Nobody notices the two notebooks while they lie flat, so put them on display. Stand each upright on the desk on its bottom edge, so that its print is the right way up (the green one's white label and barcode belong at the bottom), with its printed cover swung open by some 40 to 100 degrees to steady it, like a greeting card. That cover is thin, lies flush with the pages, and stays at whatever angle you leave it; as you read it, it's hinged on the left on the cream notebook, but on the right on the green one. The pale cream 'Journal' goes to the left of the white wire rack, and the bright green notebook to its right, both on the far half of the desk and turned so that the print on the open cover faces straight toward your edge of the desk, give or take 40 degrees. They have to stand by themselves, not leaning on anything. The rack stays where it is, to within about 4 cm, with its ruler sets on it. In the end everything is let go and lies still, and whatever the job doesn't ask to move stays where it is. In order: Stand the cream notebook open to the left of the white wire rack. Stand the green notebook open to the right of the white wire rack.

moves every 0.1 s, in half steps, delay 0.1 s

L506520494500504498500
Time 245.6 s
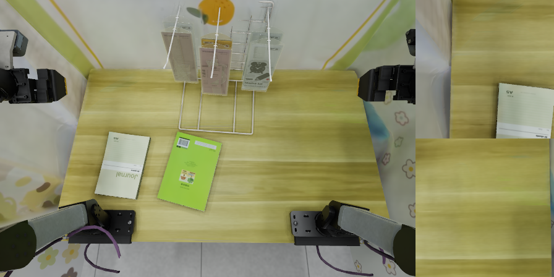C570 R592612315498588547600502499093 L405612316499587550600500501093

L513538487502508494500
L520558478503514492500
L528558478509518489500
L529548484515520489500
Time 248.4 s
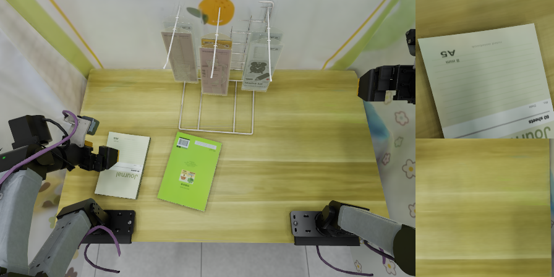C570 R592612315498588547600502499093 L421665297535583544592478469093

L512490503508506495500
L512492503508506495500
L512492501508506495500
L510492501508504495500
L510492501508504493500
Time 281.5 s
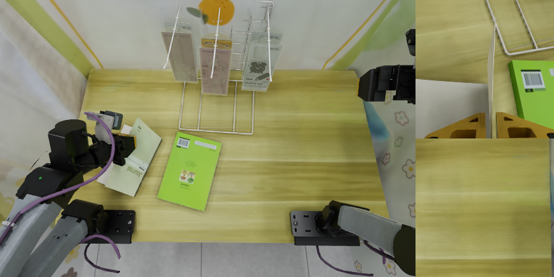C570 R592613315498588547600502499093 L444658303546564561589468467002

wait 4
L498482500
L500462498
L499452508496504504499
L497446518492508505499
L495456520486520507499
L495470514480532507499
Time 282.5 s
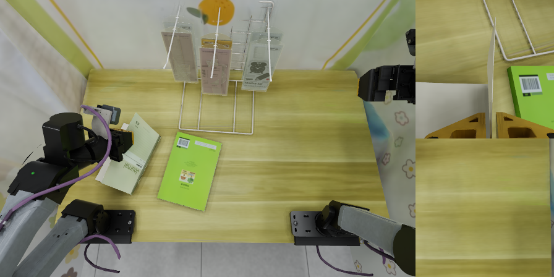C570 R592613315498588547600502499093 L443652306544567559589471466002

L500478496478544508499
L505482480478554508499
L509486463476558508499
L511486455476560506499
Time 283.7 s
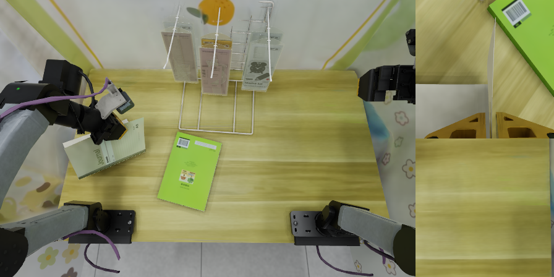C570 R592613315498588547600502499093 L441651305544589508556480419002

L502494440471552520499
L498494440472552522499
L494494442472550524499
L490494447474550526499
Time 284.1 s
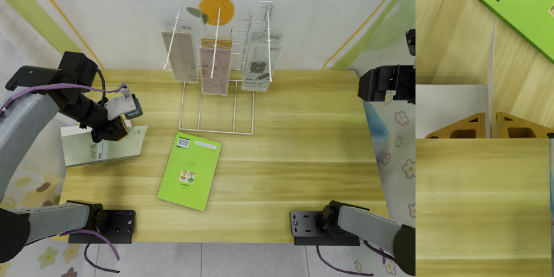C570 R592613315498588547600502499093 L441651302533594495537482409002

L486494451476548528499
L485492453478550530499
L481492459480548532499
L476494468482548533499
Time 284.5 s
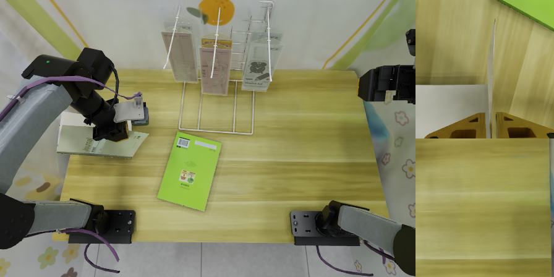C570 R592613315498588547600502499093 L441651301518598487517484403002

L468496476485548535499
L463496483489546537499
L457502491491546539499
L456504495493544539499
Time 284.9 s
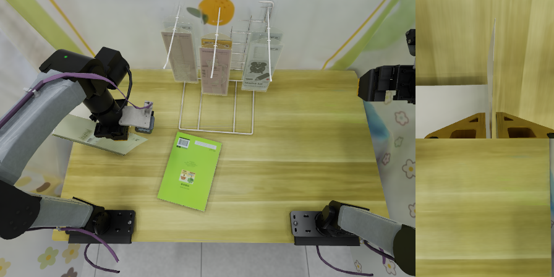C570 R592613315498588547600502499093 L440652302502599486497486401002

L460502495492534533499
L462502497494528529499
L466504498494522525499
L468506500496518524499
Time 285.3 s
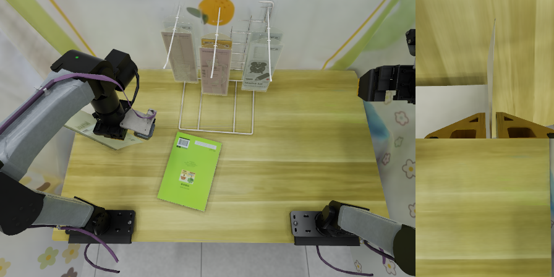C570 R592613315498588547600502499093 L437654303490599489484487402002

L470510498494516523499
L470512498494516523499
L470514494494514523499
L469514492491514521499
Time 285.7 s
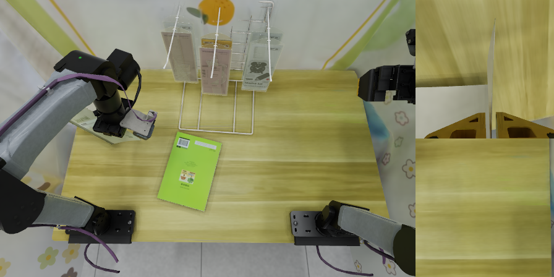C570 R592613315498588547600502499093 L435655306484599493479490403002

L473510488489510519499
L477508488489508515499
L479506485489506515499
L481506483489504513499
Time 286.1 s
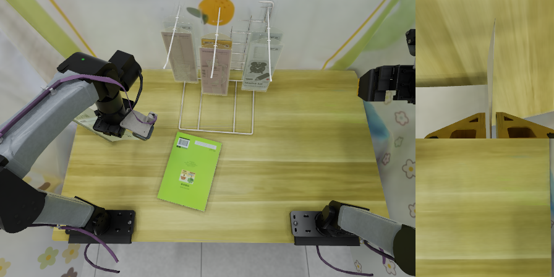C570 R592613315498588547600502499093 L434655307482598495476491403002

L481506481487504513499
L480504479487504513499
L480504479487504513499
L480504479487504513499
L480504479487504513499
L480504479487504513499
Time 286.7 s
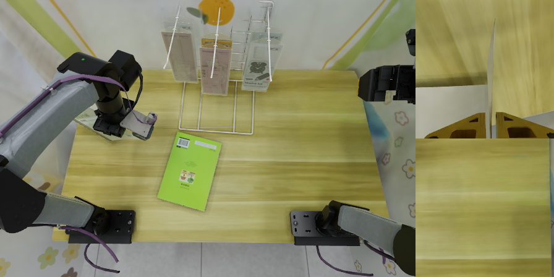C570 R592613315498588547600502499093 L434656307481598495476491403002

L482504479487502511499
L484502479489502509499
L486500479488500507499
L488498479488500507499
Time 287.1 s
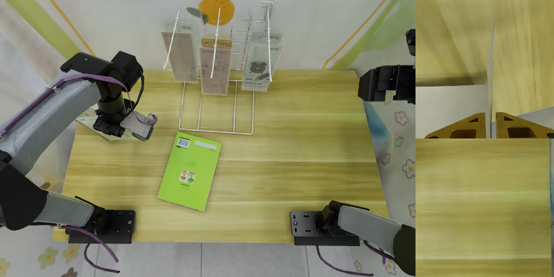C570 R592613315498588547600502499093 L433656307478597495475489404002

L490498479490498505499
L490496479490498505499
L490496477490498505499
L492496478490498505499
L492496478490498505499
L490496479490498505499
L490496479490498505499
L490496479490498505499
L490496479490498505499
L490496479490498503499
L490496479490498503499
L483504487495502510499
L474510498499506518499
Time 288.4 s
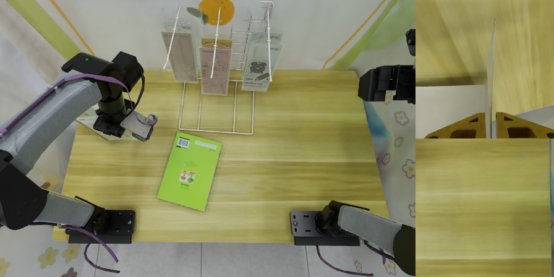C570 R592613315498588547600502499093 L433657307477597494474488404002

L467518508504510524499
L465520521508512525499
L466522533514512525499
L469522542520512525499
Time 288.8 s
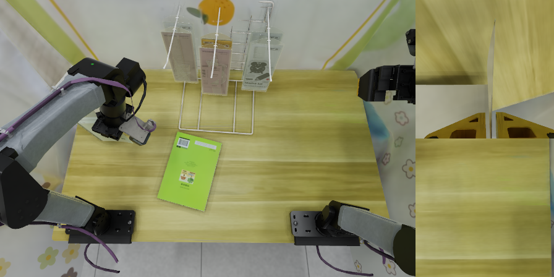C570 R592613315498588547600502499093 L428660307466594495471485406002

L471524548524512522499
L474526552526512524499
L478528554528510524499
L482530553530510524499
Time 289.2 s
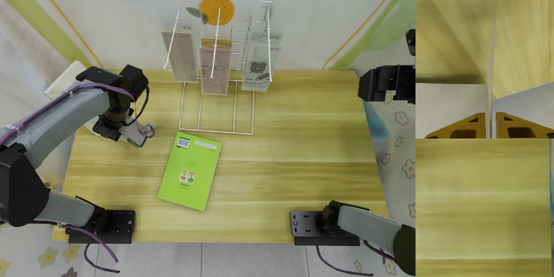C570 R592613315498588547600502499093 L423665311455589503467487407002

L488532551530508522499
L491534549532508522499
L499536542530506520499
L505534536529504516499
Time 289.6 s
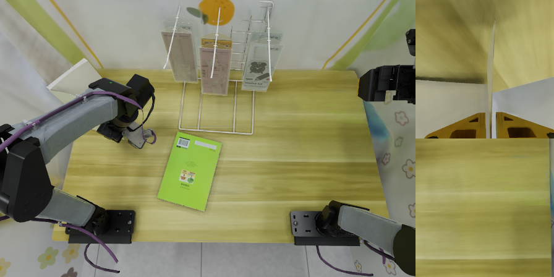C570 R592613315498588547600502499093 L420670314443581514463490407002

L510530531525502510499
L516528523520500505499
L517526517516500501499
L519524511512500497499
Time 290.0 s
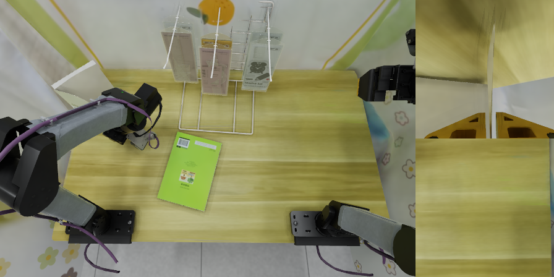C570 R592613315498588547600502499093 L420674316437575521462495408002

L519524507510498495499
L518526505508498493499
L518528503506500494499
L518524503504500494499
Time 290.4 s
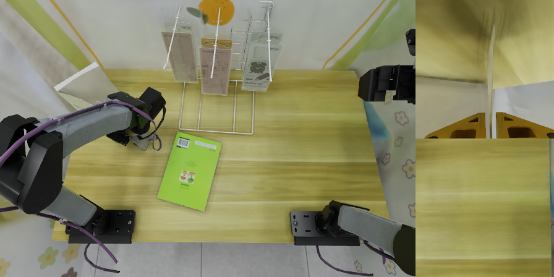C570 R592613315498588547600502499093 L421675316436573524463498407002

L516520501501500492499
L516518501499500492499
L516518501499500490499
L516518501499500490499
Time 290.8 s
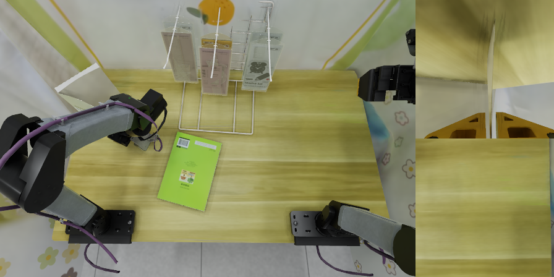C570 R592613315498588547600502499093 L421676317435572525463499407002

L516518501499500490499
L516518501497500490499
L516518501497500492499
L514516499497502492499
L514514499497502492499
L514514499495502492499
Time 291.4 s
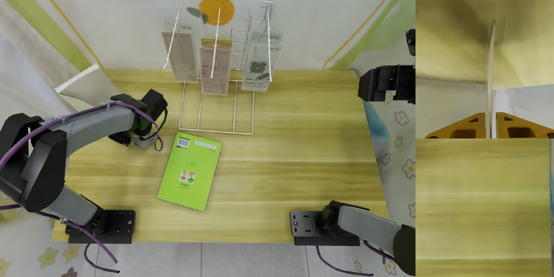C570 R592613315498588547600502499093 L421676317435572525464500407002

L514514499495502492499
L514514499495502492499
L514514499495502492499
L514514499495502492499
L514514499495502492499
L514514499495502492499
R500500500500500500487 L512506499495502492540
R500500500500500500487 L512498499497502492540
R500500500500500500492 L512492499498500494540
L508484499500498496530
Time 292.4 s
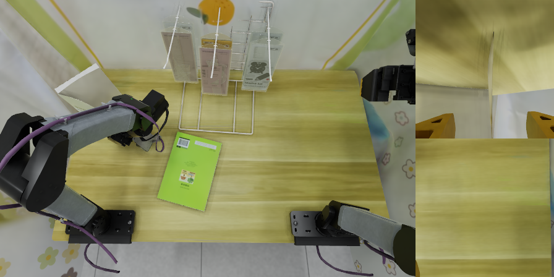C570 R592613315498588547600502499080 L423677316437574525462498408047

L518482497502504496523
L527478492502508496508
L545474483500518498500
L556470476500522498500
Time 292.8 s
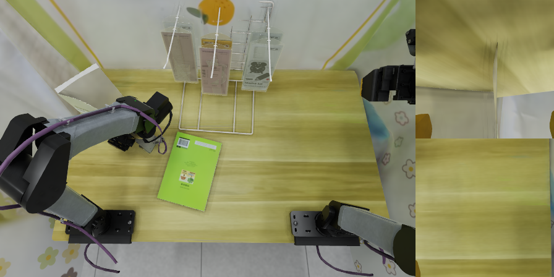C570 R592613315498588547600502499080 L427677316439574529456498410069

R481510493 L558460464500528498500
R463520487502500504500 L553452454502530496500
R440530480504500506500 L526442444502524496500
R430530477508502505500 L501444432498520498500
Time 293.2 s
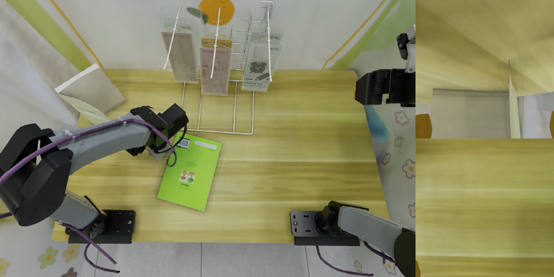C570 R586616312495589545600504503080 L439673311448575541439501420069

R430526481512506505500 L483446427496516502500
R435528485512510505500 L467448426496508502500
R437530489512512505500 L456448425496502500500
R439530490512514505500 L448450426
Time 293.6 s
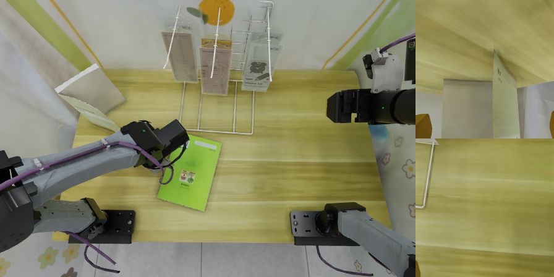C570 R572622307490588547599507508080 L439666302453575546431502427069

R439528490515516507500 L437456432498482496500
R439528490515516507500 L430464441500472494500
R439526492515518507500 L422472447499464492500
R439526492515518509500 L422476453499460492500
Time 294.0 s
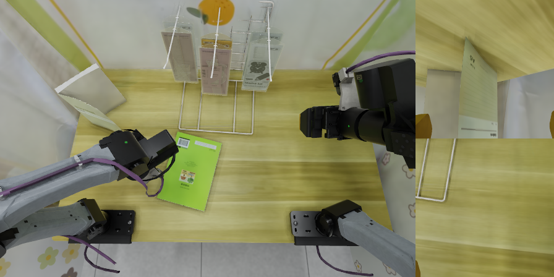C570 R560629302487587548599509510080 L433661294453576545435504424069

R439528494517518509500 L423480457499458490500
R441528494517518509500 L427482459499458490500
R439526494517518511500 L429484461499458490500
R436526497517520511500 L431484461499458490500
